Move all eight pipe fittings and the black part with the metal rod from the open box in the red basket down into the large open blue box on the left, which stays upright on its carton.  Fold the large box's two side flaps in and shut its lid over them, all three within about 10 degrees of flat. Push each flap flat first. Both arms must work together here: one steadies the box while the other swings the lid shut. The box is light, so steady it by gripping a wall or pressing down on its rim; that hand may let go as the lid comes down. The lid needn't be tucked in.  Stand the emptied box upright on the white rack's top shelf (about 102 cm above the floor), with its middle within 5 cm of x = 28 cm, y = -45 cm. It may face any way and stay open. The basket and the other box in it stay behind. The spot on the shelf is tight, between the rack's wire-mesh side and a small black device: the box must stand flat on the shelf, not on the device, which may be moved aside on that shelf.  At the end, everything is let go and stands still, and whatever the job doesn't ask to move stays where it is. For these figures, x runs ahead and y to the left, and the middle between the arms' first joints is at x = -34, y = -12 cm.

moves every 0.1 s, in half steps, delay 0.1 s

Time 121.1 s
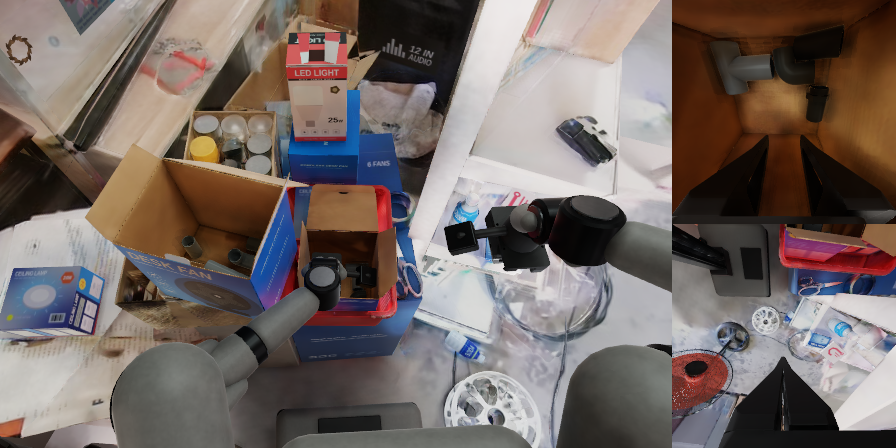C561 R567663324500600501495499600000e614576259 L493737340499600506495506400038e448652269

L498510498
L498506500
L498504502
L498504500
L498504500
hold
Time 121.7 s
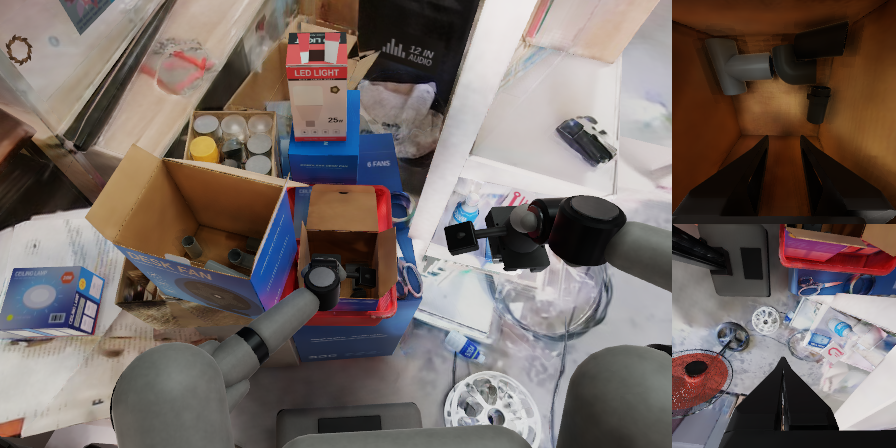C561 R567663324500600501495499600000e614576259 L493738340499600506495506400038e449652269

L498504500
hold
hold
hold
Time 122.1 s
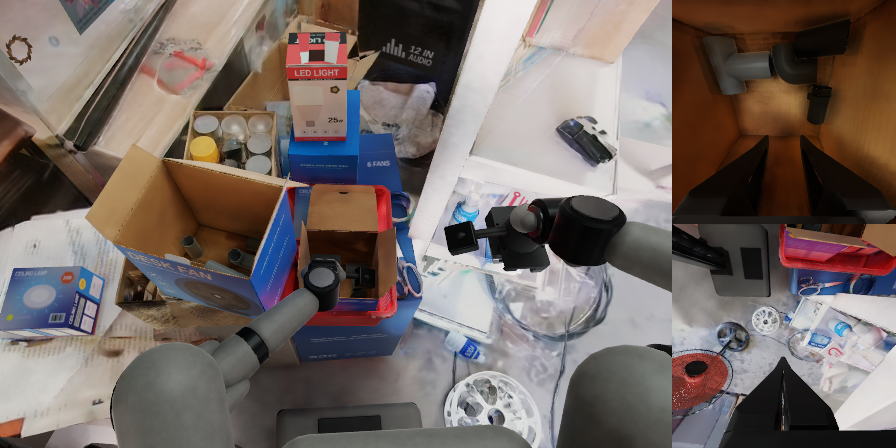C561 R567663324500600501495499600000e614576259 L493738340499600506496506400038e449653269

hold
Le511518480
Le524536461
L502500492e534542450
L511502488e532532461
L498502494
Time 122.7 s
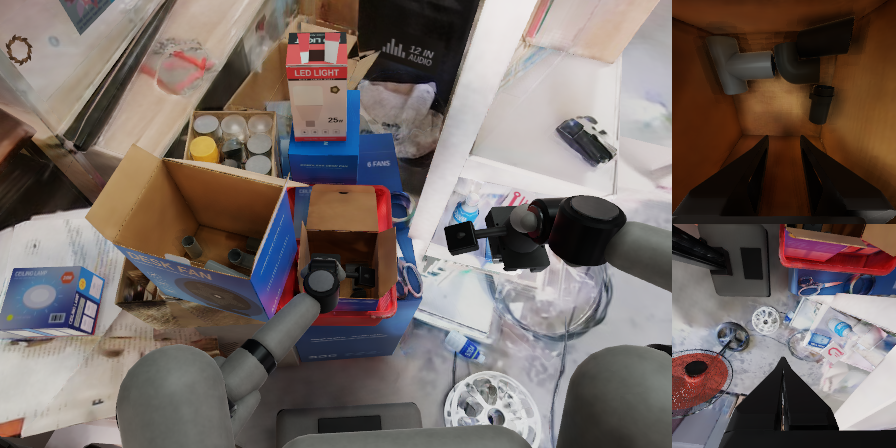C561 R567663324500600501495499600000e614576259 L494739340500600507495507400038e452657264

L488498501
L486496505
L494498502
L500502496
